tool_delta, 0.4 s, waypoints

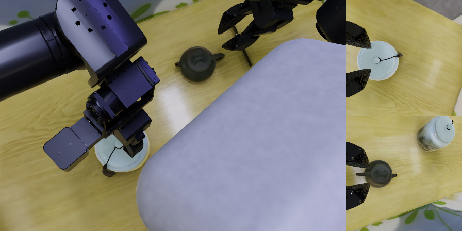R 113 729 293, -51 85 -13, -24 0 97, 29. L -108 695 64, -18 97 -18, -68 1 73, 40. Camera 879, 0 99 16, 100 0 0

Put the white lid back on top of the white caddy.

R500500500500500500501 L501503478498500500501
